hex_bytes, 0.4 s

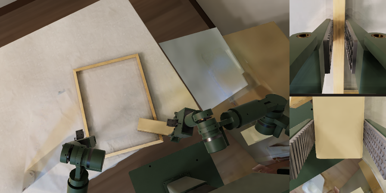R 117 1018 150, -15 99 3, 19 0 98, 50. L -240 1034 103, -5 98 20, 96 0 26, 12. Camera 1061, 0 96 28, 100 0 0

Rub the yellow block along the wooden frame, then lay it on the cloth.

7AD7387F480E7A680CE79800800800800800800FFF
